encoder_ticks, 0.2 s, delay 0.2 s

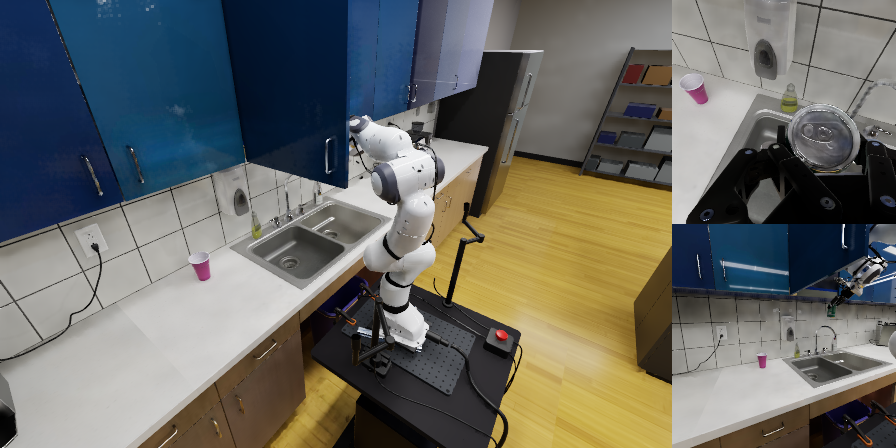R joints -47 -22 15 -125 58 128 99, 556 -180 485, 76 23 -60, 32 -95 4, 58. Camera -358 853 977, 52 -69 -51, -80 -60 0
1513,1799,2223,629,2712,3508,3177,58

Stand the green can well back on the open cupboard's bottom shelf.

1476,1792,2233,785,2626,3462,3390,19
